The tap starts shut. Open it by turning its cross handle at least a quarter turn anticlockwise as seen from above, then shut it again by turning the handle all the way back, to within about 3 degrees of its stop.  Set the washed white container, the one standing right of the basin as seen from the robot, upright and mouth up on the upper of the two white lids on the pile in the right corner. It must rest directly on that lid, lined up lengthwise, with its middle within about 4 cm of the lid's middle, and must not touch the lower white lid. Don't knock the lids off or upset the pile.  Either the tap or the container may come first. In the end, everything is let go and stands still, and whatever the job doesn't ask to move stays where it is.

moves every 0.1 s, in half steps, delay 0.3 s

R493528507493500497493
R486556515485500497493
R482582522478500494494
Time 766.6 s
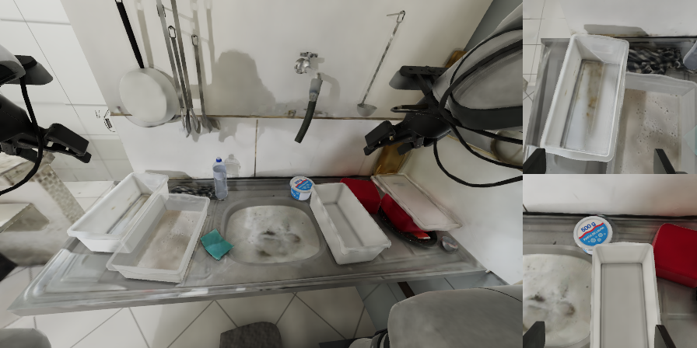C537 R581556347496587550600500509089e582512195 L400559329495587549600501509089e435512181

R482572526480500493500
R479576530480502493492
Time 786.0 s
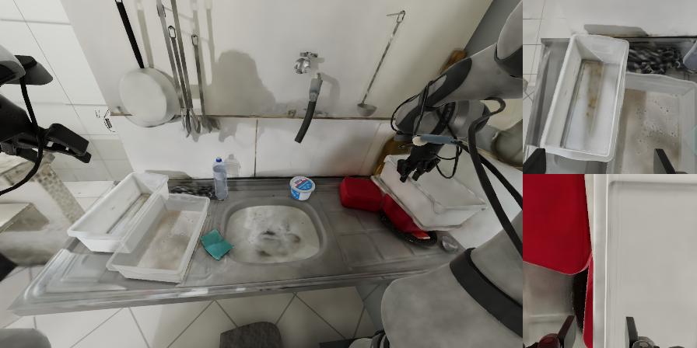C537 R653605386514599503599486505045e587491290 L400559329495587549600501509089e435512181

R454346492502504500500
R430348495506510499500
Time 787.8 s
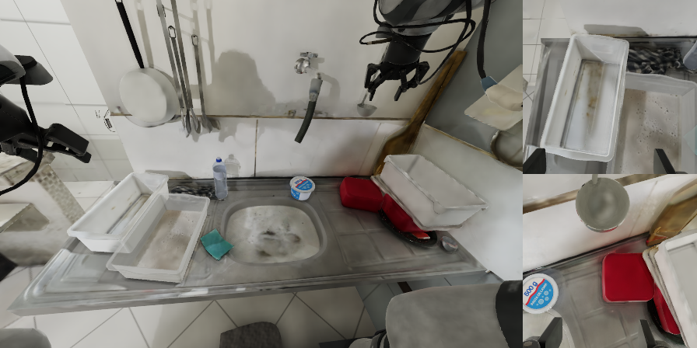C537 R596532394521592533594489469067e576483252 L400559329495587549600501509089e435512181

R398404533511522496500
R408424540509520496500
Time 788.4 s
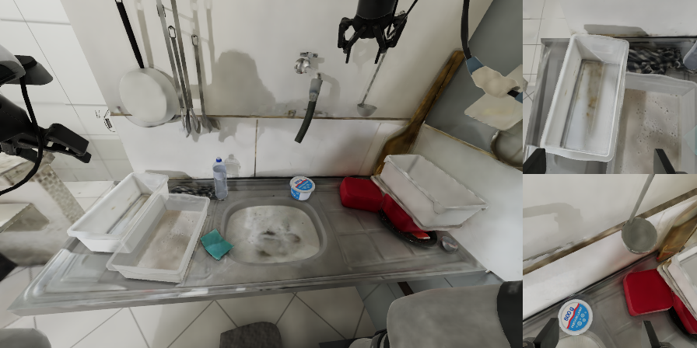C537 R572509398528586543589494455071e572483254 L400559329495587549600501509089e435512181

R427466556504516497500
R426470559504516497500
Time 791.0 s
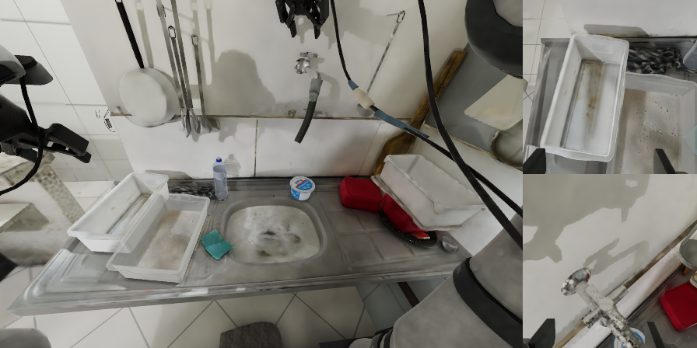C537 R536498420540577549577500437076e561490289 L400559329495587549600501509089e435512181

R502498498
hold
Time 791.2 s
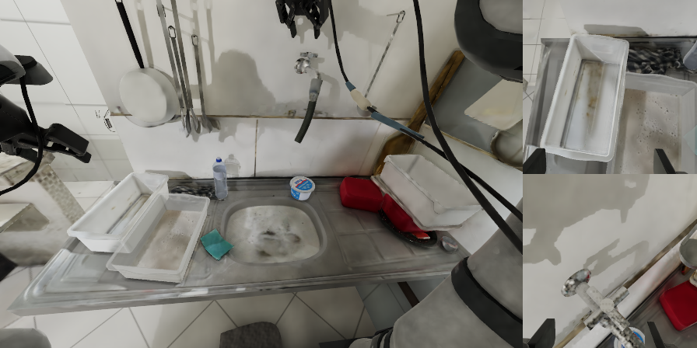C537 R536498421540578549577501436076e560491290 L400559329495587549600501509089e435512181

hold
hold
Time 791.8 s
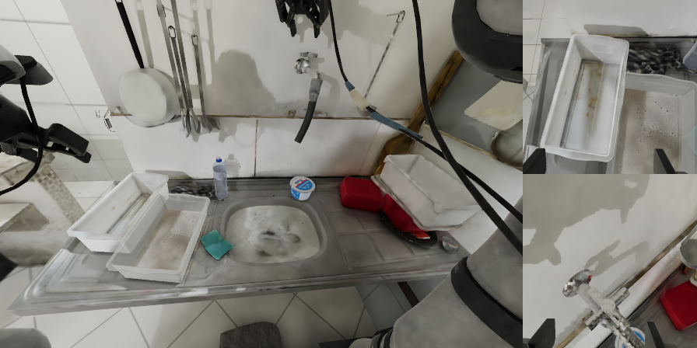C537 R536497421540578549577501436076e560491290 L400559329495587549600501509089e435512181

hold
hold
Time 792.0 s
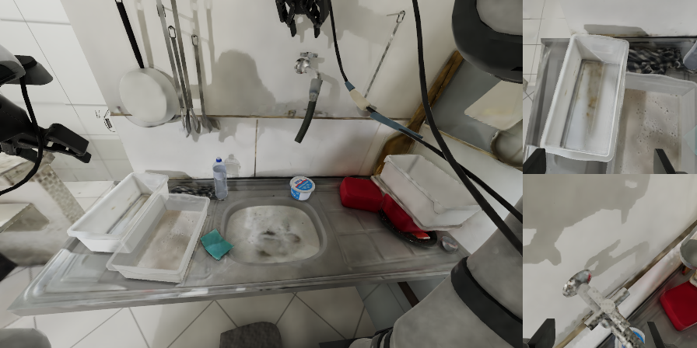C537 R536497421540578549577501436076e560491290 L400559329495587549600501509089e435512181

hold
R512524510
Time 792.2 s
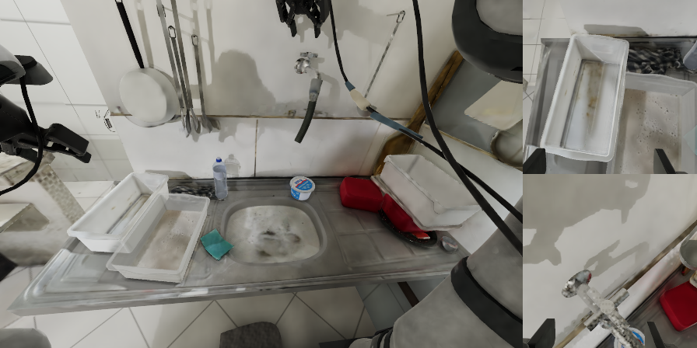C537 R536497421540578549577500437076e560491290 L400559329495587549600501509089e435512181

R523550524500502500500
R524552528
R525558534
R522554532505504503500
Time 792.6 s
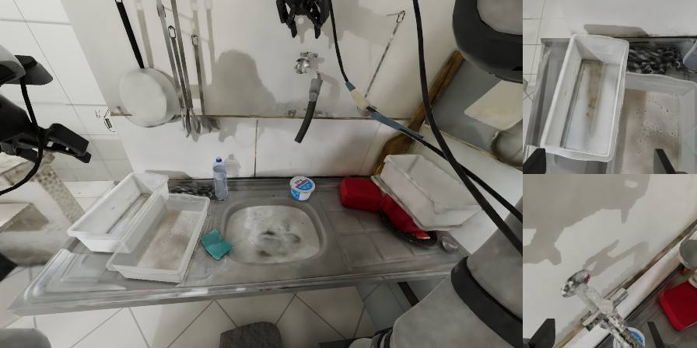C537 R537499421540578548577500436076e560491290 L400559329495587549600501509089e435512181

R518550529505504503500
R515544526505504505500
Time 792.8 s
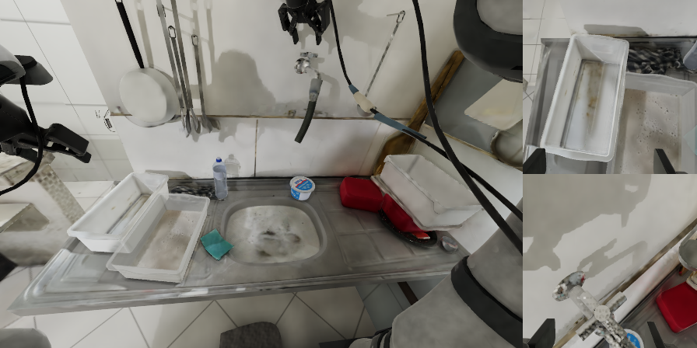C537 R539503423541578547577498436076e561491291 L400559329495587549600501509089e435512181

R510532521505504505500
R505524517505504507500
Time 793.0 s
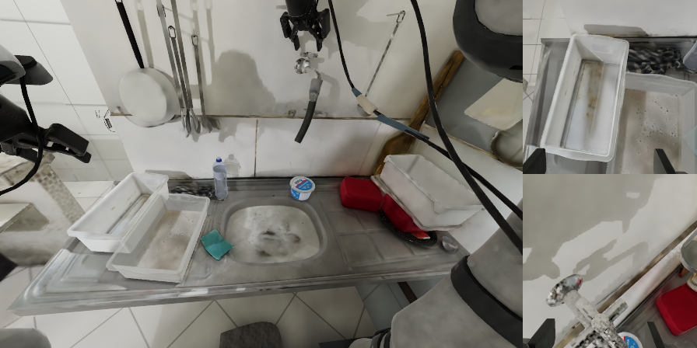C537 R542507426542578547577497436076e562491291 L400559329495587549600501509089e435512181

R501514514507504507460
R496508511507502507460
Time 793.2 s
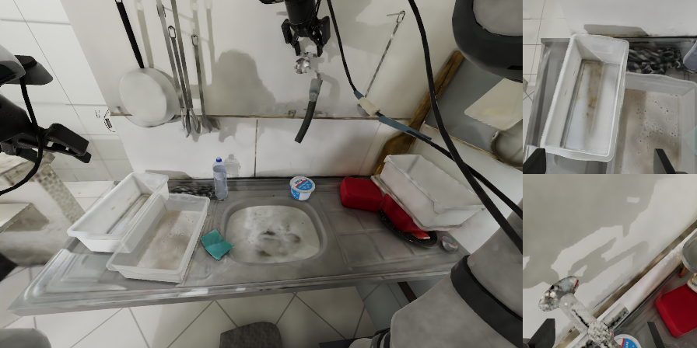C537 R543510427543578546577496436076e562491291 L400559329495587549600501509089e435512181

R495504507505502507460
R495502505505502507460
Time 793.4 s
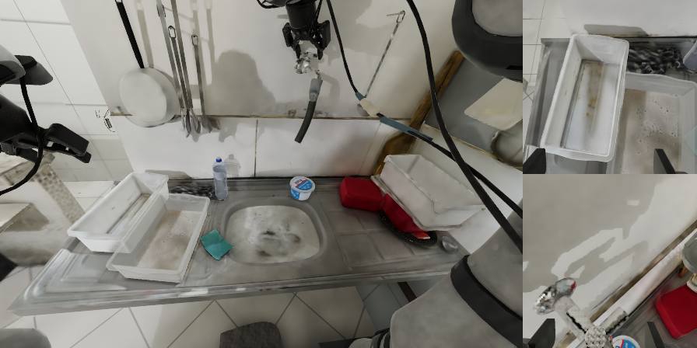C537 R544512428543578546576496436074e563491291 L400559329495587549600501509089e435512181

R497500505505502507460
R497500505505504505460
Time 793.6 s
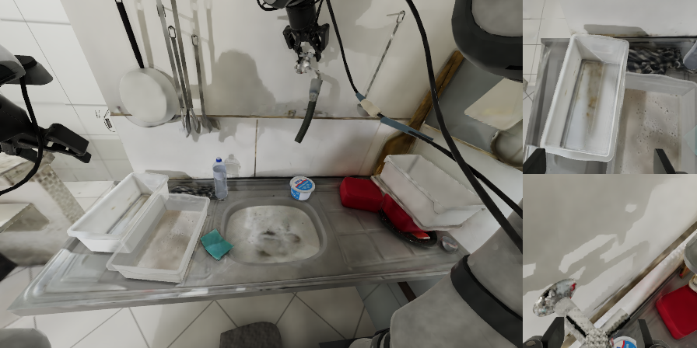C537 R544513428543578546576496436058e563491291 L400559329495587549600501509089e435512181

R497500505505504505460
R497500505505504505460
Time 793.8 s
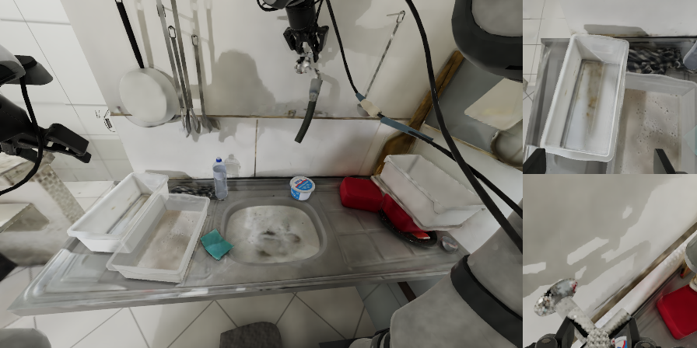C537 R544513428542578547577497436047e563491291 L400559329495587549600501509089e435512181

R497500505505504505490
R497500505505504505490
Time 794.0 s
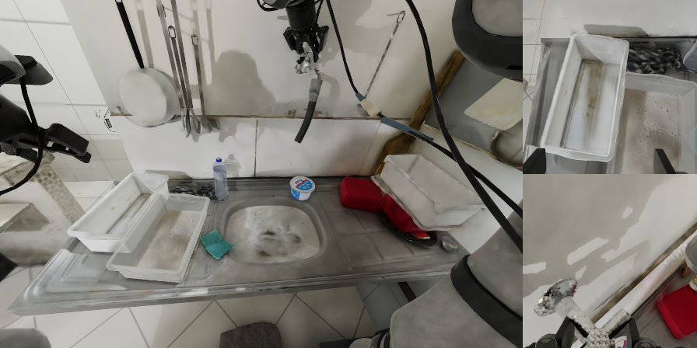C537 R544513429542578547577497436047e563491291 L400559329495587549600501509089e435512181

R497500505505504503490
R497500505505504503490
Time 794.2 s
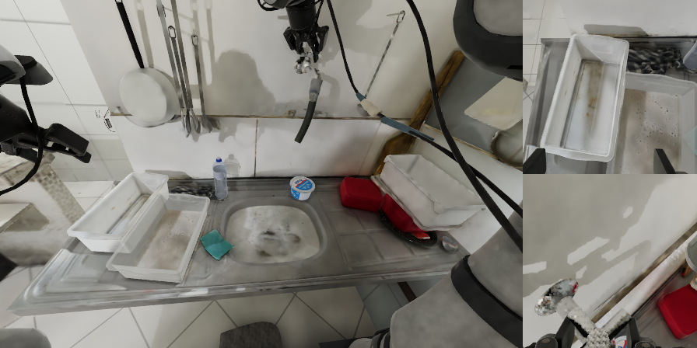C537 R544513429542578547577497436047e563491291 L400559329495587549600501509089e435512181

R495500505505488503490
R493498505505472503490
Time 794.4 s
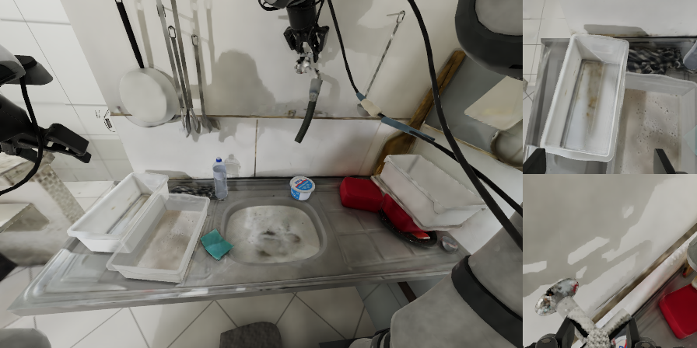C537 R544513429541578547577498436047e563490291 L400559329495587549600501509089e435512181

R491498506505456503490
R491498506502446502490
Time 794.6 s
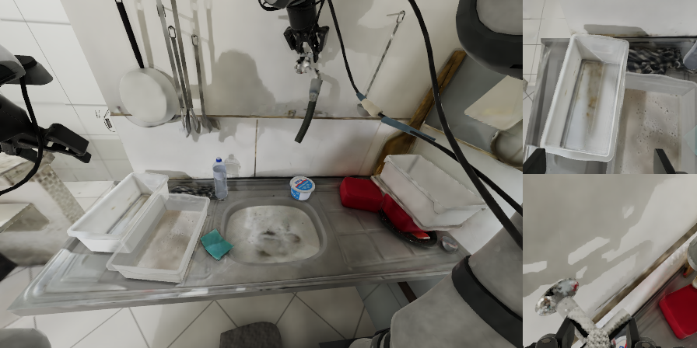C537 R544513429541578547577498436047e563490290 L400559329495587549600501509089e435512181

R489498506502442500490
R489498506502440498490
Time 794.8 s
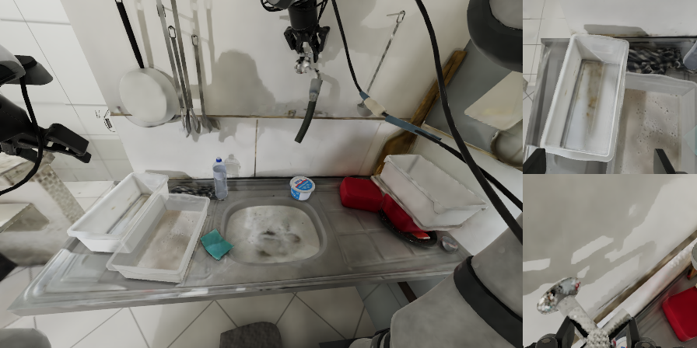C537 R544513429538578550580499441047e564489288 L400559329495587549600501509089e435512181

R489498506504438497490
R489498504504436497490
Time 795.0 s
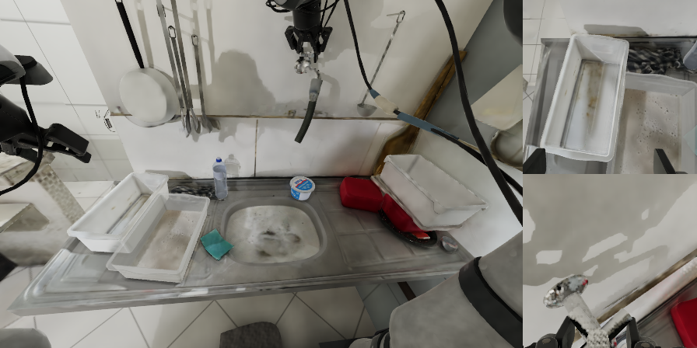C537 R543513429530578554587500451047e566487284 L400559329495587549600501509089e435512181

R489498504504436497490
R489498504504436497490
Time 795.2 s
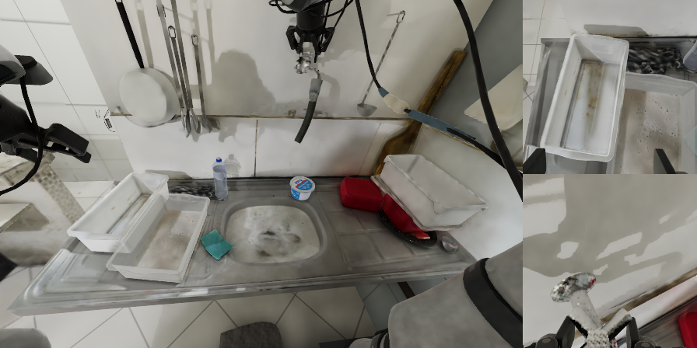C537 R543513429523578558593501462047e567486280 L400559329495587549600501509089e435512181

R486498503504438497490
R486498503504438497490
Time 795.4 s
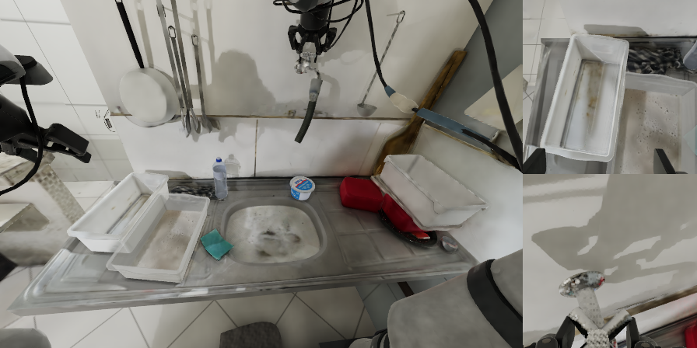C537 R542513429514578560597501476047e568485277 L400559329495587549600501509089e435512181

R486498503504438497490
R486498503504436497490
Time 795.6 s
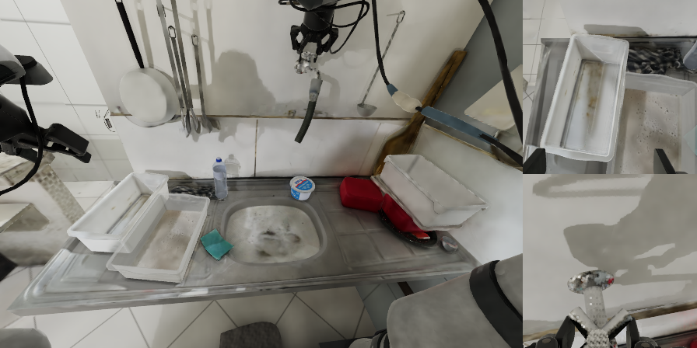C537 R542513429505578562600501491047e569485275 L400559329495587549600501509089e435512181

R486498501504436497490
R486498501504436497490
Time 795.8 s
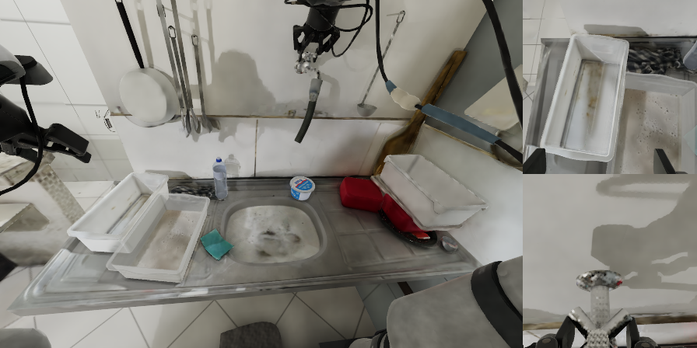C537 R541513429496578562600501504047e570484274 L400559329495587549600501509089e435512181

R486498501504436497490
R486498499504434497490
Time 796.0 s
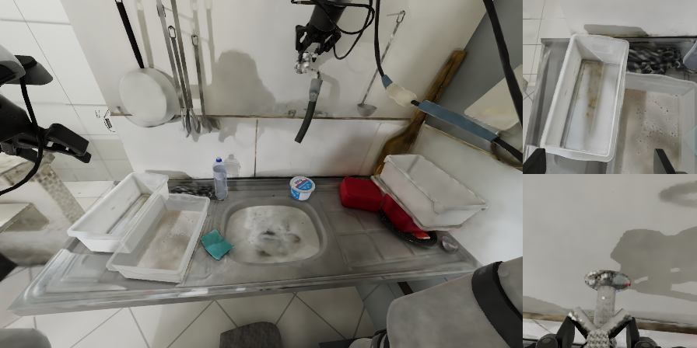C537 R541513429488578561598501518047e570484273 L400559329495587549600501509089e435512181

R486498499504432497490
R486498499504428497490
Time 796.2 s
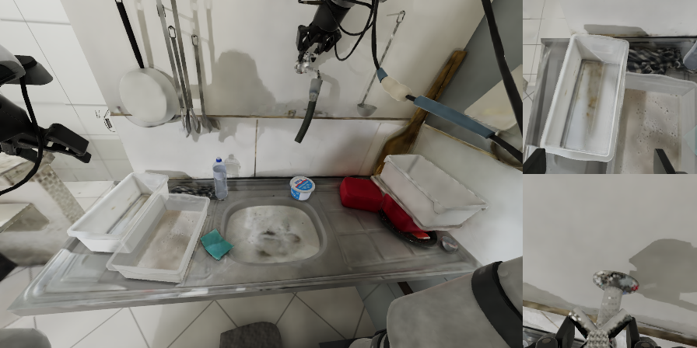C537 R540513429480578559595501530047e571484274 L400559329495587549600501509089e435512181

R487498496504426499490
R487498496504426499490
